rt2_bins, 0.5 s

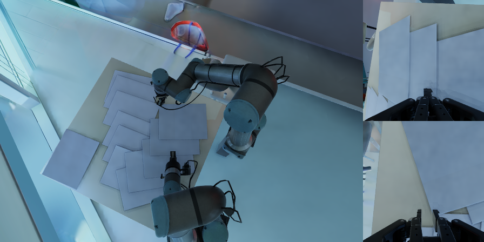R 489 -257 67, 3 -2 -100, -7 100 -2, 24. L 319 9 40, 26 -59 -76, -30 70 -65, 0. Camera 203 170 1373, 11 -25 -96, -93 -38 0

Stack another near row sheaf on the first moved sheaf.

0 85 117 116 129 130 163 185 128 128 128 128 128 128 255
